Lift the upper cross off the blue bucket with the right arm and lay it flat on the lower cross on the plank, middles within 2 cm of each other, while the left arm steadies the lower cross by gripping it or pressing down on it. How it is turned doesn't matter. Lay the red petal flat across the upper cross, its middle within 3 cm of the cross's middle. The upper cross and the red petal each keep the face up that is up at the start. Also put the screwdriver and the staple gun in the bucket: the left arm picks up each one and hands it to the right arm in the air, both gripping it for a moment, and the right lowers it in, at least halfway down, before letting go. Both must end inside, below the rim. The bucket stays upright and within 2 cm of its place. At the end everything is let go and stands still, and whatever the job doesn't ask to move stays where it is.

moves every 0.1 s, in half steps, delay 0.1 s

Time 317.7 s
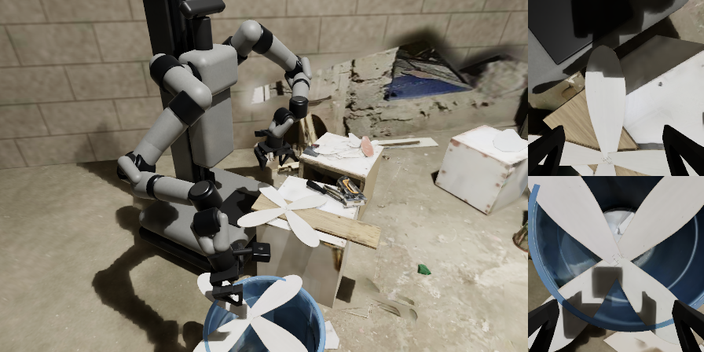C534 R481663372531595498504496400089e406618436 L502656497492600504587504550078e528587575

R501500497 L496498493
R499502498505504504500 L490502499505502497500
R498504501506504506500e501478481 L488504500507502496500e509474475
R497502499503504505500e500476479 L486502499505502497500e510468472
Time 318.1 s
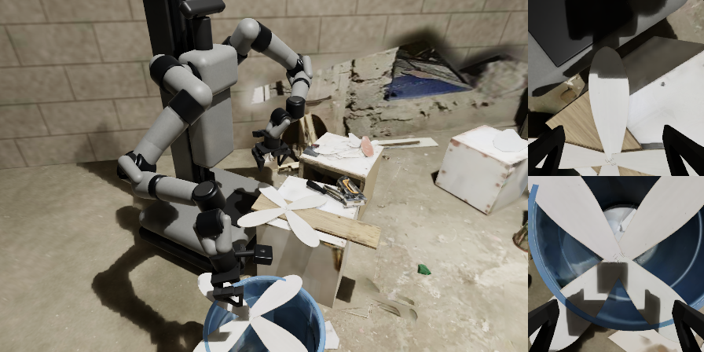C534 R481664373528596500501499400089e407616434 L500656497494600507587501549078e529585572

R500496496 L499496494
L503496494
hold
hold
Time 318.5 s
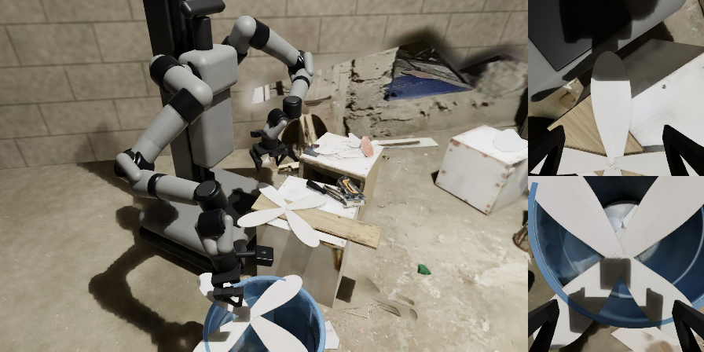C534 R481664372526596500500500400089e407613432 L499656496496600509588499548078e530581569

hold
R502510499 L499512498
R504520498 L498524501
R508542498 L495548503503498501500
R512558498502500499500 L488568507502496504500e493536495
